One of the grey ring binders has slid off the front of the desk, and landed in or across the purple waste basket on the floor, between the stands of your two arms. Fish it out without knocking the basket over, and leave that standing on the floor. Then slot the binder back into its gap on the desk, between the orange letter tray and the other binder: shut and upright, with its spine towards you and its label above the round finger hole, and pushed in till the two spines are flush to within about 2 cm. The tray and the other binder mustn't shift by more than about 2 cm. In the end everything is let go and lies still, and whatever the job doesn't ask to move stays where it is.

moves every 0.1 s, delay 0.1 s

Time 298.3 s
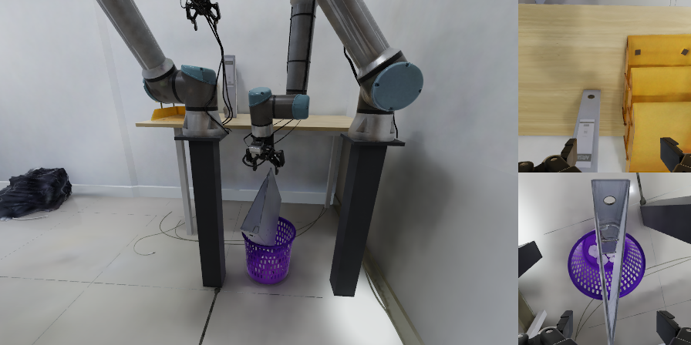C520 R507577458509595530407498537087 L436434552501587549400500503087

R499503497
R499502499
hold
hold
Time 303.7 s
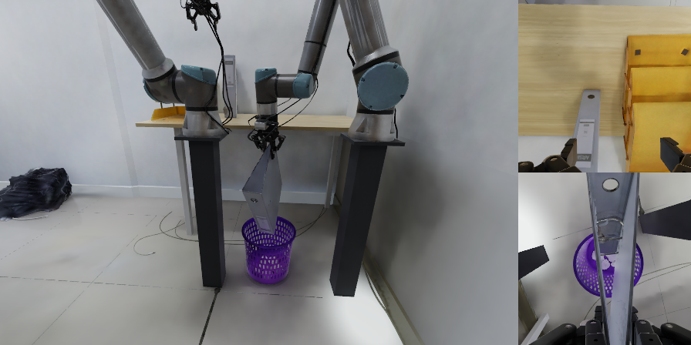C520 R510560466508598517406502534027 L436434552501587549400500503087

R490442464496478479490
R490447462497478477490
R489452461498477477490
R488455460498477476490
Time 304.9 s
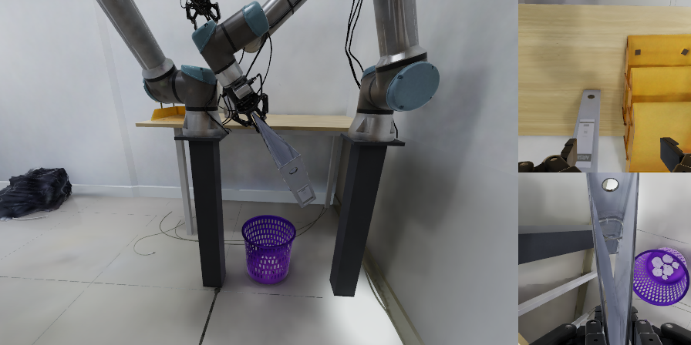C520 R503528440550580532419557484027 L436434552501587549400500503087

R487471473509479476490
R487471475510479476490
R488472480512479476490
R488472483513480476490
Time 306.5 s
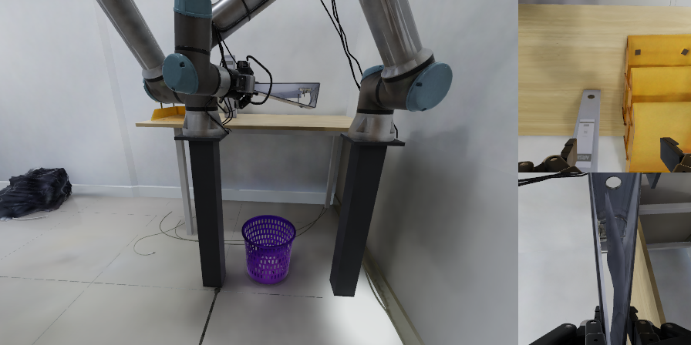C520 R497494449548505588491600499027 L436434552501587549400500503087

R498468541508488496490
R498479527505492498490
R499488515503496499490
R500494507
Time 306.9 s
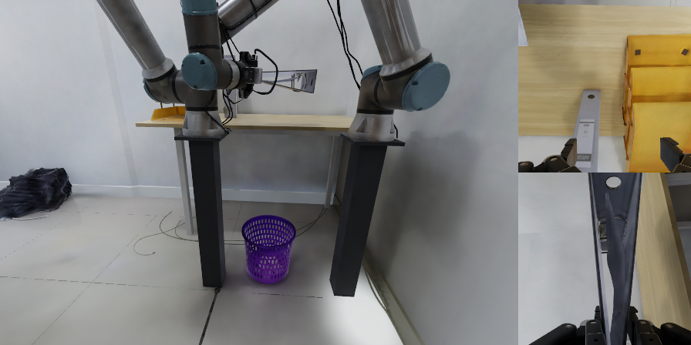C520 R496486460538496592495600506027 L436434552501587549400500503087

R500497503
R500498501
hold
hold
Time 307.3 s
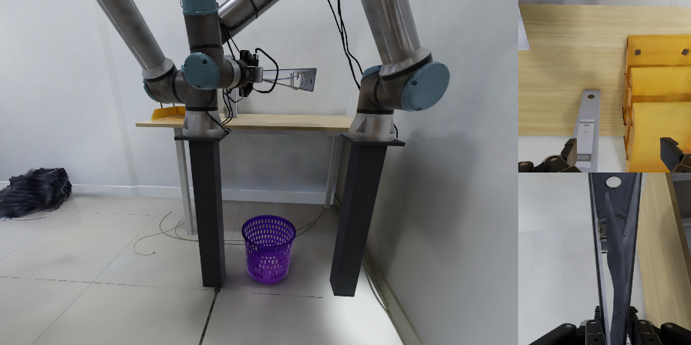C520 R496485461537495593495600507027 L436434552501587549400500503087

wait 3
L502502501499500500500
L508508502494498499500
L518516504488496497500
L530526506479493496500
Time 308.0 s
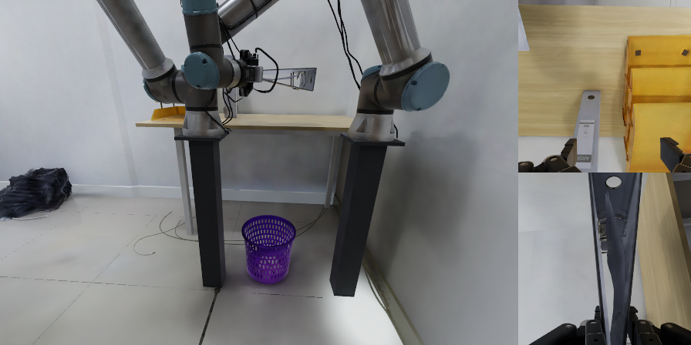C520 R496485461537495593495600507027 L436435552501588547400500502087

L543537506470490495500
L554546505462486496500
L563553501455481498500
L570558496448476502500
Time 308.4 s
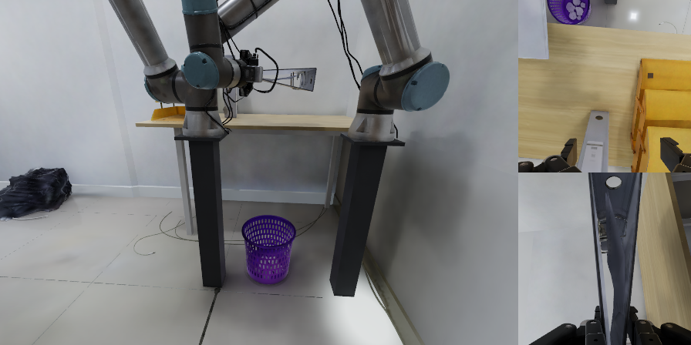C520 R496485461538495593495600507027 L445443554502596527400504494087

L576559490443471507500
L580558484440466513500
L583554479438463521500
L585550476438460529500
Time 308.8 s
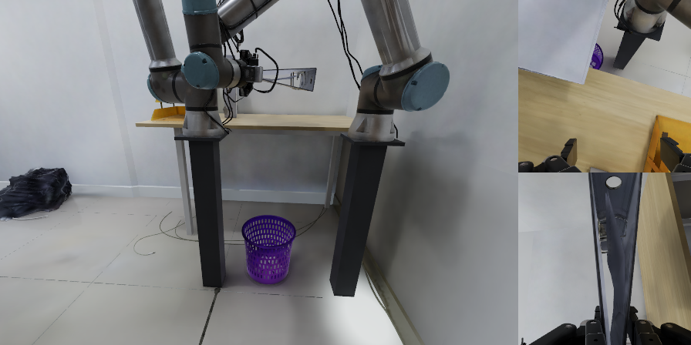C520 R496485461537495593495600507027 L463457552499598481404493472087

L586545475439460537500
L586540476442461545500
L586536478445464551500
L585533482449468555500
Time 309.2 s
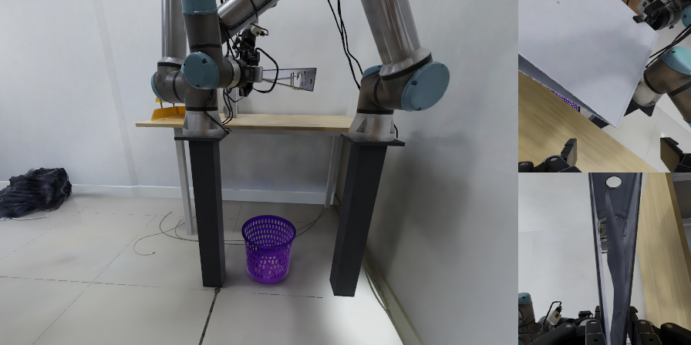C520 R496485461537495593495600507027 L483469547490574433424451458087

L582531485454472557500
L578530489459477556500
L571529492465481553500
L563527494470486548500
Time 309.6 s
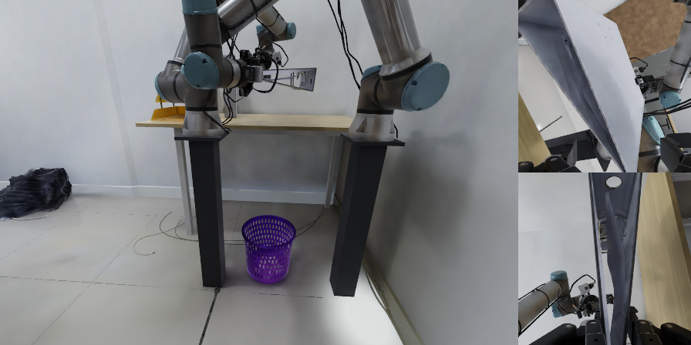C520 R496485461537495593495600507027 L503476543485534407465410473087

L552523496476490540500
L538518497483493530500
L525512499489496519500
L514508499494498511500
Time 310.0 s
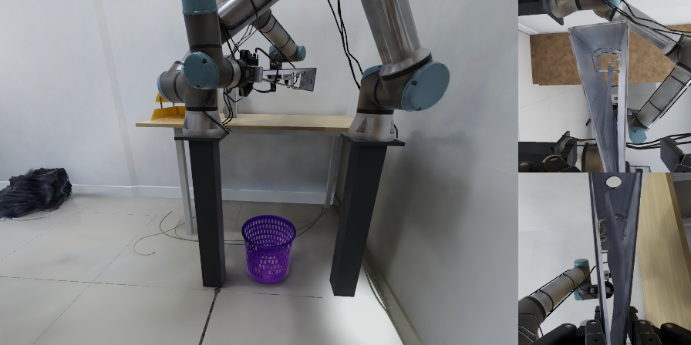C520 R496485461537495593495600507027 L516482542487508401500400492087

L508504500497499506500
L504502500499500503500
L502501500
hold
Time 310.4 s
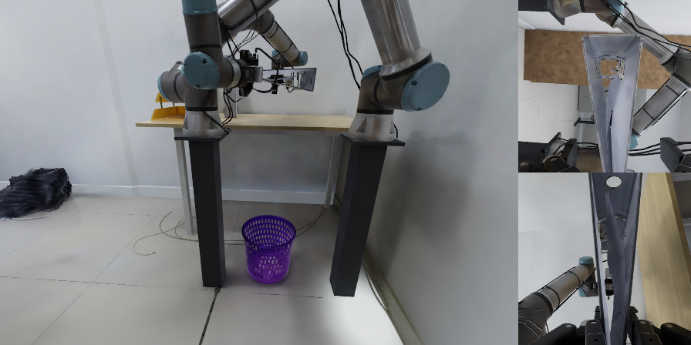C520 R496485461537495593495600507027 L518483542488504401507400496087

hold
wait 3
L499501489
L498502465499500500500
L494504441
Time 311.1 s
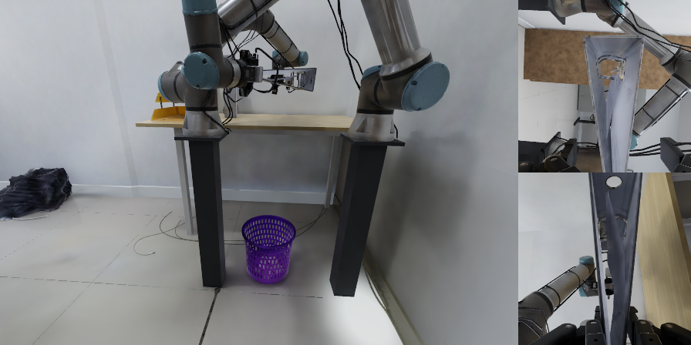C520 R496485461537495593495600507027 L518484540488503401508400496087

L492504434
L493503446
L494502464
L496501480
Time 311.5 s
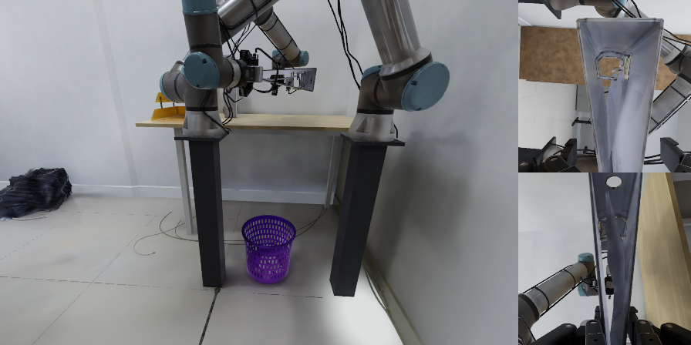C520 R496485461537495593495600507027 L517484528488502401508400497087

L498500490
L499500495
L500499497
L500499499
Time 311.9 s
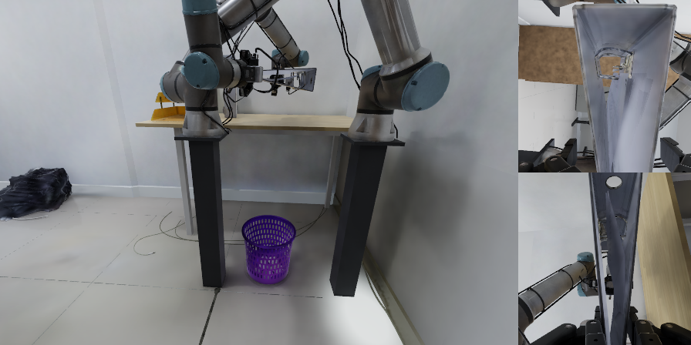C520 R496485461537495593495600507027 L517485524488502401508400497087

hold
hold
hold
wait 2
L500500501499500500460
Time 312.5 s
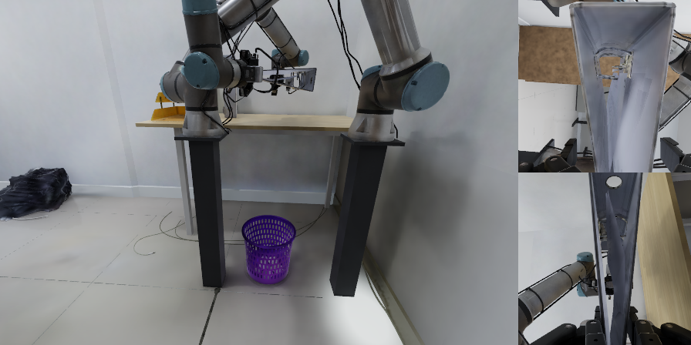C520 R496485461537495593495600507027 L517484524488503401508400496087

L500500500499500500460
L500501500499500500460
hold
L500501500500500500460
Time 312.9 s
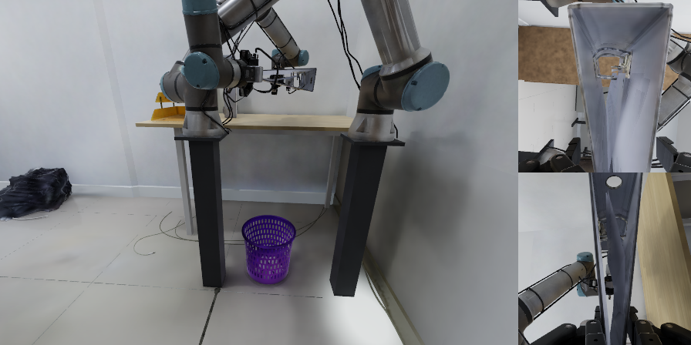C520 R496485461537495593495600507027 L517484524488502401508400497073

L500501500500500500460
L500500500500500500460
L500500500500500500460
L500500500500500500460
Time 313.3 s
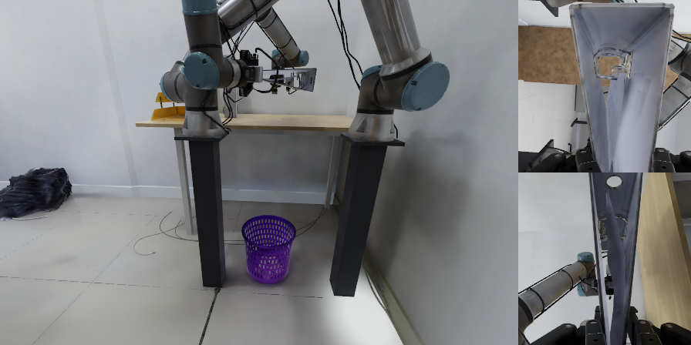C520 R496485461537495593495600507027 L517484524488502401508400497048

L500500500500500500460
hold
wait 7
R500500500500500500540
R500500500500500500540
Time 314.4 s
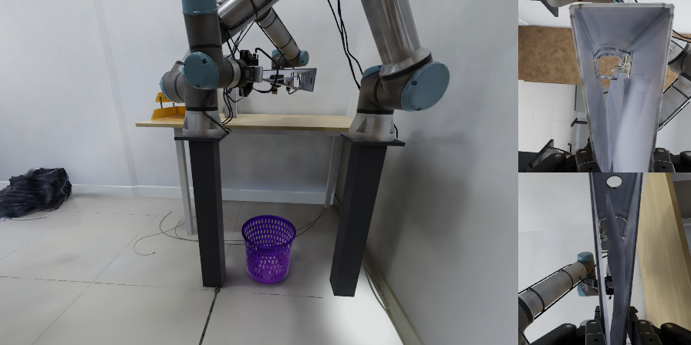C520 R496485461537495593495600507027 L517484524488502401508400497048

R500500500500500500540
R500500500500500500540
R500501500500500500540
R500501500500500500535
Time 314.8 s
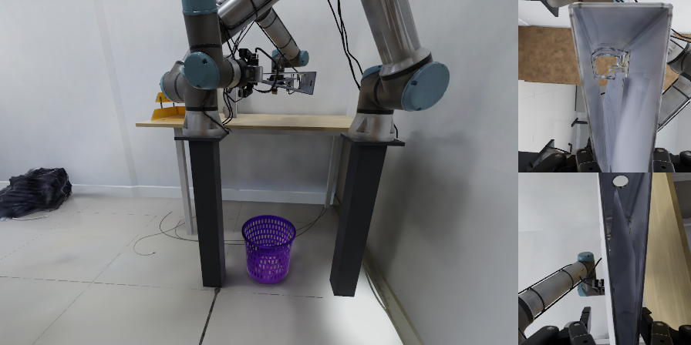C520 R496485461537495593495600507060 L517485524488502401507400497048

R500501500500500500520
R500501500500500500520
R500500500500500500511
hold
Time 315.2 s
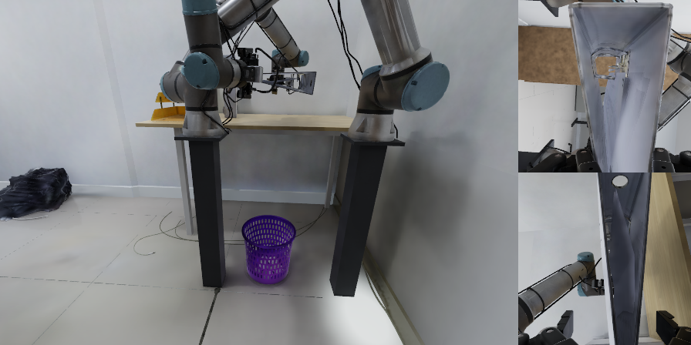C520 R496485461537495593495600507087 L517484524488502401508400497048

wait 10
L497493509502498499490
L494486518503495499490
L488475530507492497490
L482464540510489496490
L475459544517488495490
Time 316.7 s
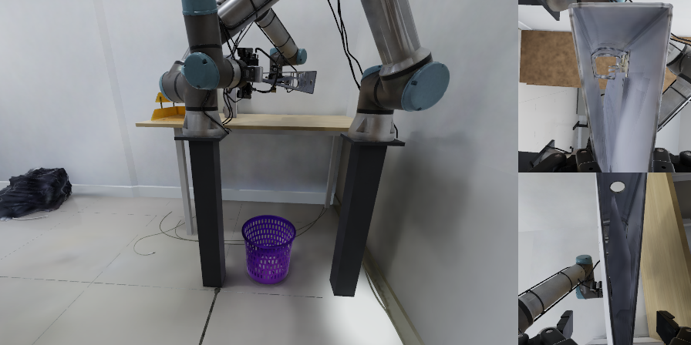C520 R496485461537495593495600507087 L516482528491504400507400495048

L469457546522488494490
L470463538527492494490
L472470530531496494490
L476478521532501495490
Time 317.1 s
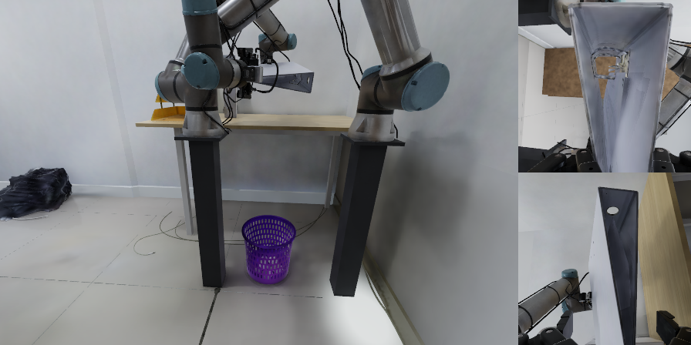C520 R496485461537495593495600507087 L509473538501521402504402479048

L478483515533505496490
L478485510532509497490
L477486507531513499490
L476484504530516499490
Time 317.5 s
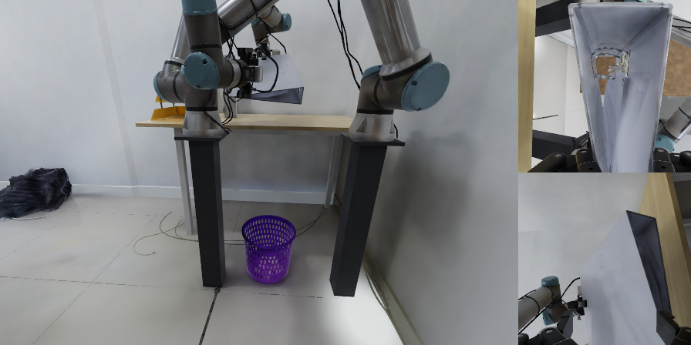C520 R496485461537495593495600507087 L503468542499546411499411454048

L474483503529517499490
L472481503529519498490
L470480503528520497490
L468479503527521496490
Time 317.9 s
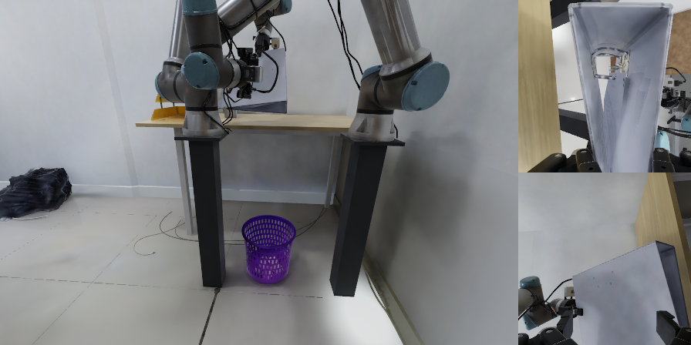C520 R496485461537495593495600507087 L497464543488566426491425435048

L467478503526522495490
L466476503525523493490
L466475503524524492490
L465474503523524491490
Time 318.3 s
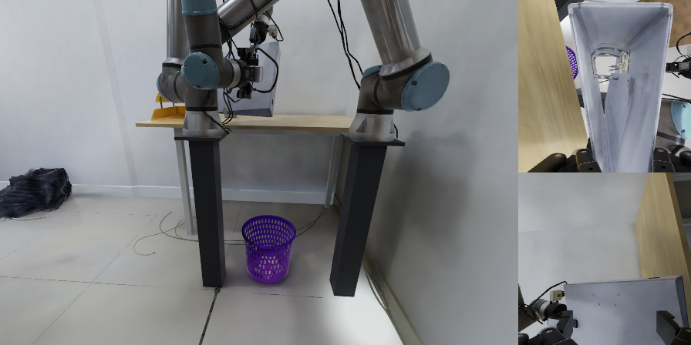C520 R496485461537495593495600507087 L489459543479581445475441423048

L464474503522525490490
L463473503521525489490
L462472503520526489490
L460470503519526488490
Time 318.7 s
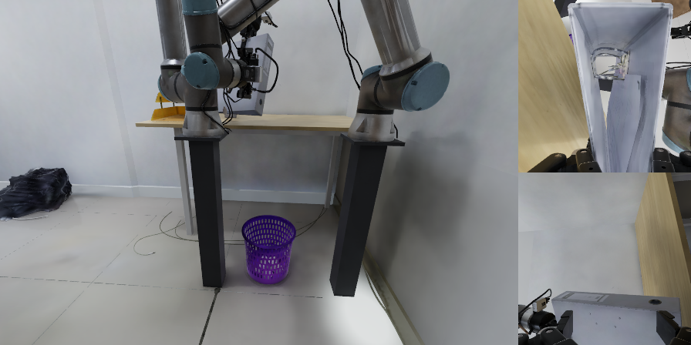C520 R496485461537495593495600507087 L481453544476591466455458421048

L457468502518526487490
L453465502517526486490
L449462502516527485490
L444458501514527484490
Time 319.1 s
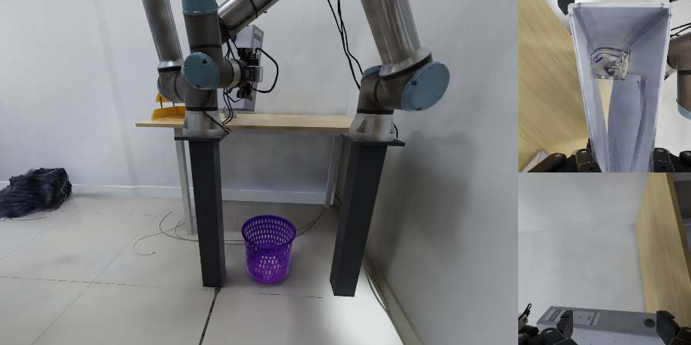C520 R496485461537495593495600507087 L471446544481597484435476428048

L440454500513528484490
L438452499511527484490
L438451497510526484490
L454462498507519488490
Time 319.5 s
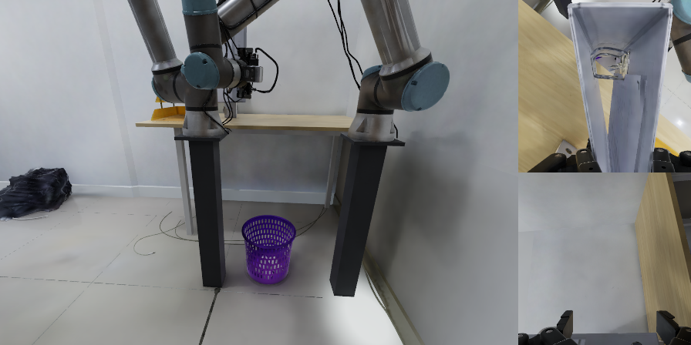C520 R496485461537495593495600507087 L456435544492600498418492443048

L469473498505513492490
L482484499504507495490
L491491500502504498490
L496495500
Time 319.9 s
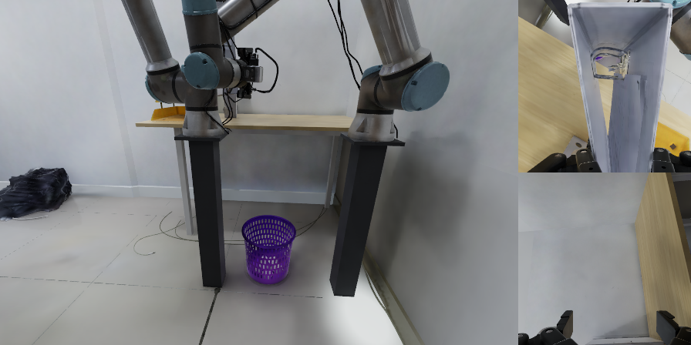C520 R496485461537495593495600507087 L447428544500600502411501454048

L499497500
hold
hold
hold
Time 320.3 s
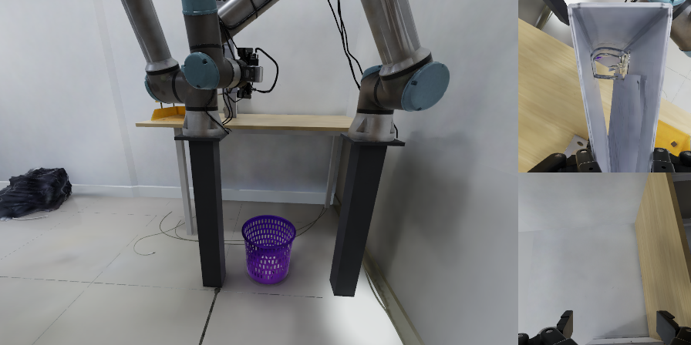C520 R496485461537495593495600507087 L447427544501600503410502456048

hold
hold
hold
hold
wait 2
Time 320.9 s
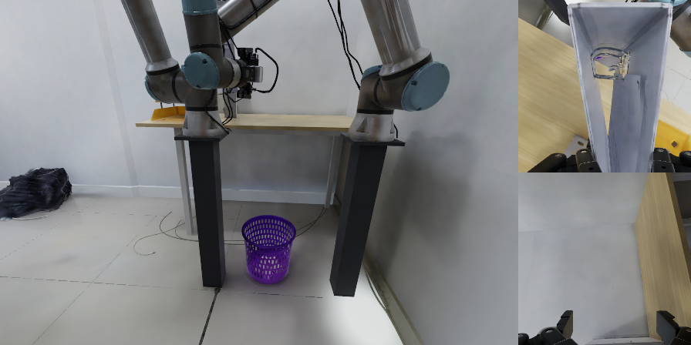C520 R496485461537495593495600507087 L447427544501600504411502455048

hold
L499503506500501500490
L498510520501505500490
L495520541502510501490
L490533563502516502490
L483546581503521503490
L475558593503524504490
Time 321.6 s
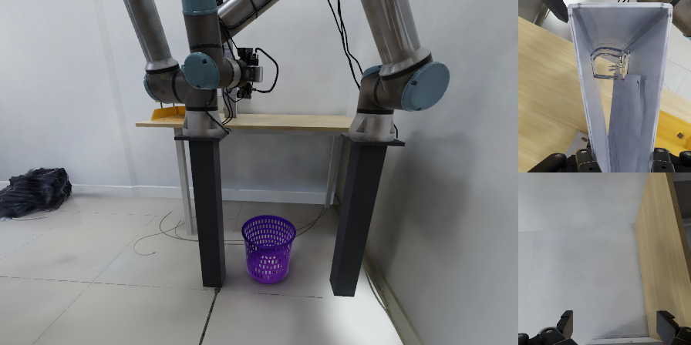C520 R496485461537495593495600507087 L446431552501600505408502462048

L468566596503526504490
L463568590502525504490
L462564577502522504490
L467551558501517504490
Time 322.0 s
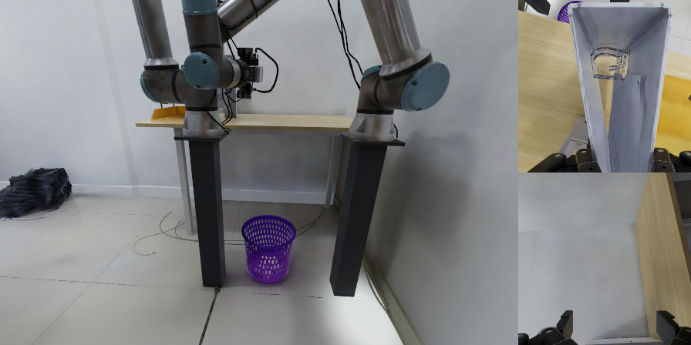C520 R496485461537495593495600507087 L439446574499600507402500481048

L477535538501512503490
L485521522500507502490
L492511511500504501490
L496505505
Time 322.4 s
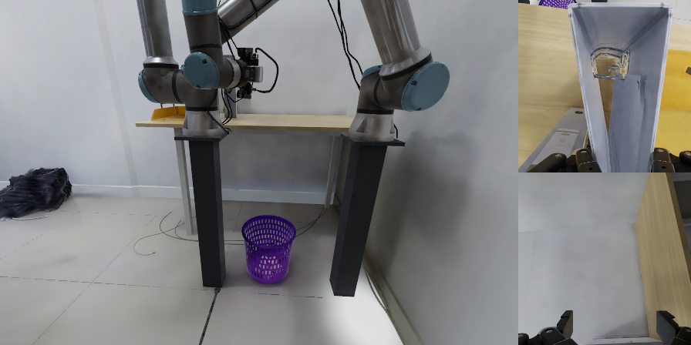C520 R496485461537495593495600507087 L433455585497600508400497493048

L498503502
L499501501
hold
hold
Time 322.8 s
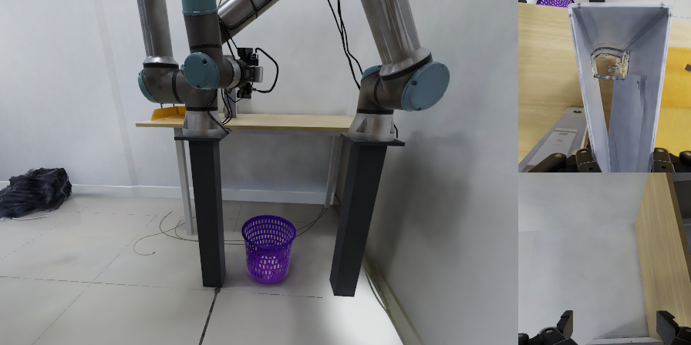C520 R496485461537495593495600507087 L432456586497600508400497494048

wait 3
L501498509
L503496534500502500490
L505496566500504500490
L507499598500506500490
L507506618500508500490
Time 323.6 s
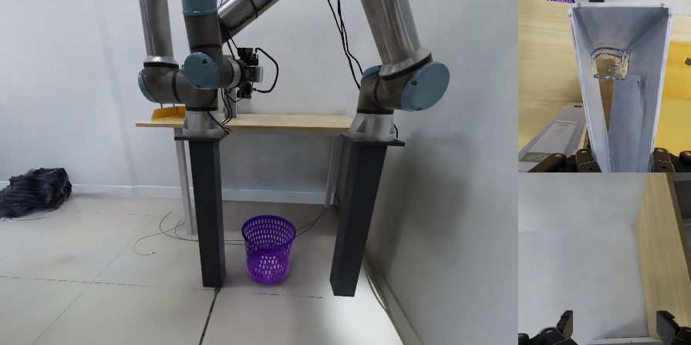C520 R496485461537495593495600507087 L433456593497600508400497496048

L507513619500508500490
L505515600500507500490
L503514569500504500490
L502510541
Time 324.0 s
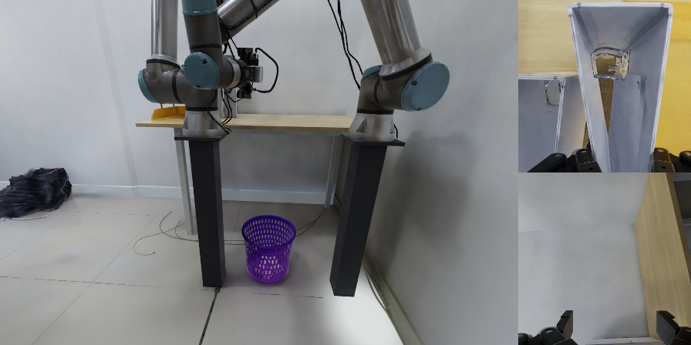C520 R496485461537495593495600507087 L434458620497600508400497502048

L501506522
L501503510
L500501505
hold
